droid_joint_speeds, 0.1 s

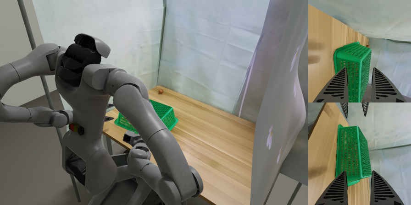R joints -121 -68 -38 -147 -60 -34 -15, 264 -31 122, 78 53 -33, 40 -1 92, 72. L joints 159 -2 -7 -141 -97 12 -16, 235 222 124, 93 -9 -36, 37 8 93, 72. Camera -465 -681 951, 63 53 -56, 64 -77 0

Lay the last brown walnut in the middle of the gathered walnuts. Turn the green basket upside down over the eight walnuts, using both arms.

done
